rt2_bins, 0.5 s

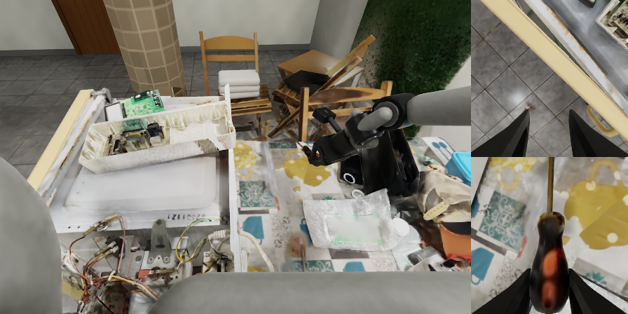R 509 -173 177, 33 33 -89, 44 -88 -16, 32. L 415 483 430, 27 -21 -94, -62 -78 0, 36. Base. Camera 66 58 649, 69 -1 -72, -1 -100 1

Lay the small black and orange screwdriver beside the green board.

0 127 168 226 136 115 224 255 128 128 128 128 128 128 152 128 128 128
